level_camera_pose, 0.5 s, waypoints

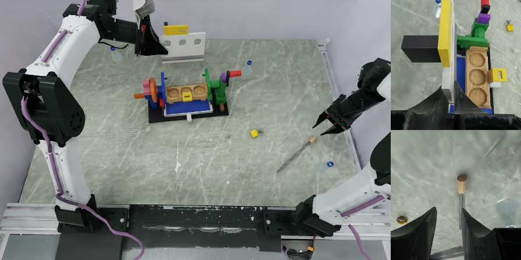R 417 651 286, -5 100 4, 62 6 -78, 30. L -94 509 487, 94 33 10, 16 -14 -98, 6. Camera 720, 0 92 39, 100 0 0
R604663321495600504562506422030 L476627372594533510516486402006

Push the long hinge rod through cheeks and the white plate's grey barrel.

R604666319493600497561502421031 L477629370596529505512477403000
